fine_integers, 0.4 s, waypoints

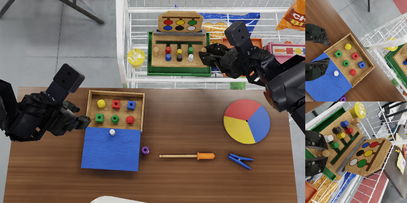R 619 -174 88, 53 51 -67, 69 -73 -1, 16. L 409 173 154, 28 -25 -93, -67 -75 0, 32. Camera 148 -12 1070, 31 0 -95, -2 -100 0
61913,-17428,8774,-24400,-9639,-10713,1599,40876,17326,15412,27625,-10526,5406,3151

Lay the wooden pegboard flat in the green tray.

61666,-17557,6199,-24468,-9606,-10644,0,40854,17317,15404,27637,-10539,5410,3186
